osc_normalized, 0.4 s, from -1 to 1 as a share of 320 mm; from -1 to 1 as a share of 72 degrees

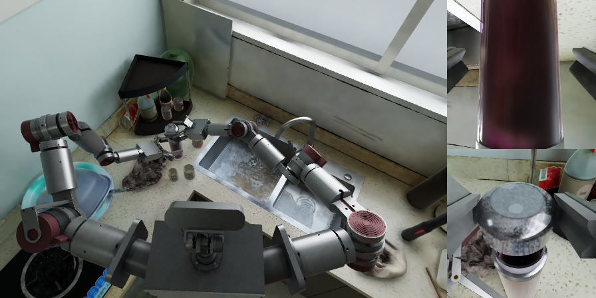R 532 209 217, 30 84 -45, 94 -34 0, 61. L 533 198 87, 56 -65 -51, 76 65 1, 82. Camera -192 -30 1200, 54 0 -84, 4 -100 2

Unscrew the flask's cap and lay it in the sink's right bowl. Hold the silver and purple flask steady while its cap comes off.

[0.000, 0.000, 0.000, 0.000, 0.000, 0.000, -0.21, -0.114, 0.128, 0.101, -0.001, 0.000, -0.001, -1.00]
